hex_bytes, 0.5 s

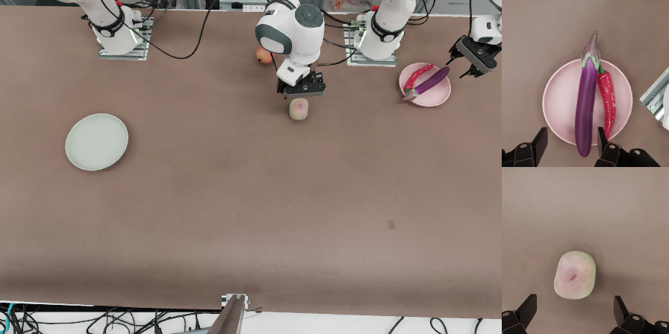R 166 922 574, 8 100 -2, -100 8 -5, 89. L 700 865 645, -7 99 9, -63 -11 77, 60. Camera 1034, 0 95 32, 100 0 0

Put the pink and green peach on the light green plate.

8198117F180080080000B80080080080080080051F
